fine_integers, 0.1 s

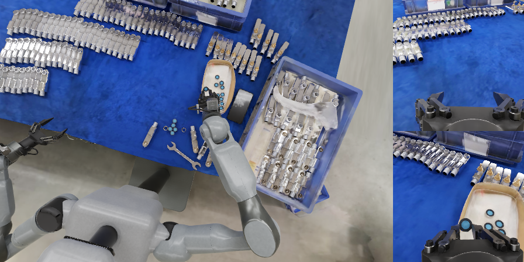R 631 -194 146, 61 25 -75, 40 -92 2, 23. L 292 450 120, 75 -32 -58, -37 -93 3, 89. Camera 398 -209 1053, 4 1 -100, 26 -97 0
63138,-19391,14646,-27707,-5827,-10486,2287,29194,44996,12032,25818,-4799,13176,8940

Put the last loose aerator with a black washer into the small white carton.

69282,-20692,11889,-27447,-6820,-10152,0,29194,44996,12032,25818,-4799,13176,8940
